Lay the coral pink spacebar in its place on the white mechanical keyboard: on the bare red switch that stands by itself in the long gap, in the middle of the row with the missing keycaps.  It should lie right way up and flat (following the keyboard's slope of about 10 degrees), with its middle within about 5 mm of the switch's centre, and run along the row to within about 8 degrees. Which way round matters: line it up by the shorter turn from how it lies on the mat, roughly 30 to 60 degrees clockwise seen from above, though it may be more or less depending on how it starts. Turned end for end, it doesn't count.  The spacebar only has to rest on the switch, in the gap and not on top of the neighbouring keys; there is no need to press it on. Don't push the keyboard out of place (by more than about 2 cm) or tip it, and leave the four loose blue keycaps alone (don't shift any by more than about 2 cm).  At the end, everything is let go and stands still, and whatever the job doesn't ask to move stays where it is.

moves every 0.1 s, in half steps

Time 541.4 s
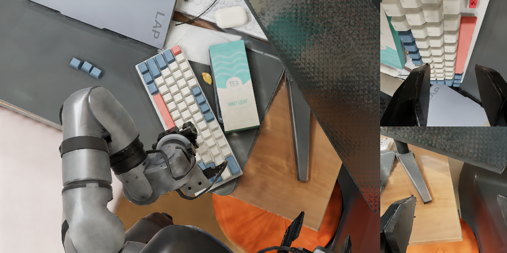C577 R558719261545530584588502453080e513705181 L495729304503585553411527462045e465677300

L472482484494496508505
L486484488
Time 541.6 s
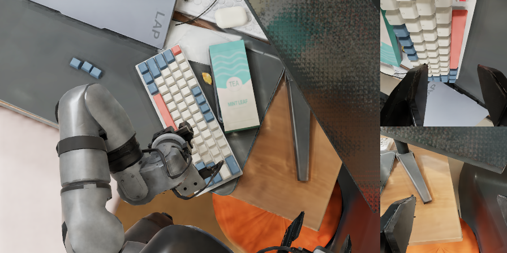C577 R558719261545530584588502453080e513705181 L493727304502586551411525461048e464674300

L491494490
L492498494
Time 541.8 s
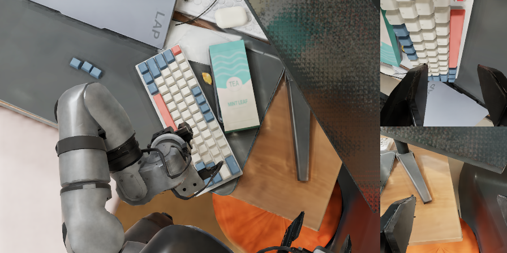C577 R558719261545530584588502453080e513705181 L493726303502586550411524461048e464673300

L492500496
L492500496
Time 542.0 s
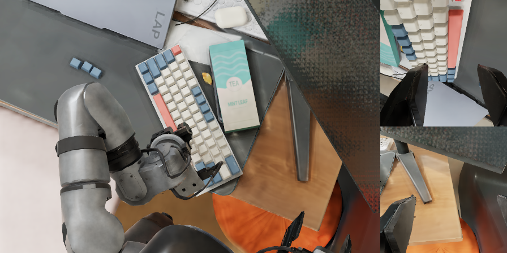C577 R558719261545530584588502453080e513705181 L492726303501587550411524461048e464673300

L495500497
hold
